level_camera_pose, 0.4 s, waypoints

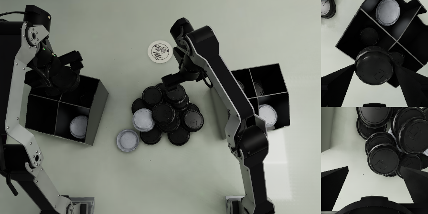R 84 719 251, -5 99 -9, -91 -8 -40, 87. L -290 667 251, 0 100 0, -90 0 -43, 80. Camera 856, 1 97 23, 100 -1 0
R521680313495599491409492460087 L427667313500600500410500457080

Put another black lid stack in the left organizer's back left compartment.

R515689312493599490407490465088 L412668313500600499414499449070
